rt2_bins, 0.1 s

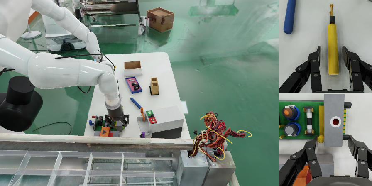R 463 -84 37, 2 26 -97, 100 3 3, 54. L 400 164 16, 44 -63 -64, -82 -57 -1, 40. Camera 623 -801 876, -5 77 -64, 100 6 -1

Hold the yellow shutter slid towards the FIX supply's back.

0 128 128 128 128 128 128 149 122 132 135 128 128 125 189
